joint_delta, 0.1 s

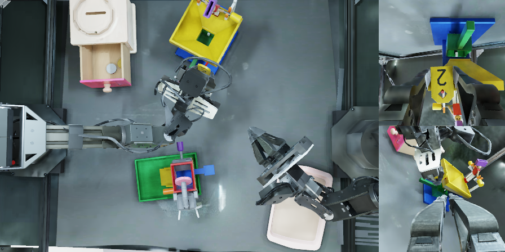R joints 34 -6 53 -92 76 92, 26 -124 201, 69 71 -16, 57 -41 71, 0. L joints 2 22 17 81 51 -118, 176 -14 116, 77 -40 -49, 46 89 1, 33. Camera 6 -4 876, 5 3 -100, 1 -100 -3

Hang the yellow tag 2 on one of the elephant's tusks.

L487484516497507501467
